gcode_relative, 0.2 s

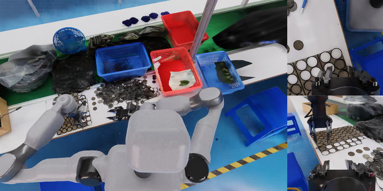R 355 236 79, 10 88 -47, 99 -11 0, 39. L 314 402 30, 0 -1 -100, -100 -2 0, 40. Camera -81 3 1131, 49 0 -87, 1 -100 1

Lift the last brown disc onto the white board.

T1 G91 G1 X0.0 Y0.0 Z0.0 A0.0 B0.0 C0.0 S40.0
T2 G91 G1 X-0.6 Y0.3 Z-4.9 A0.0 B0.0 C0.0 S40.5
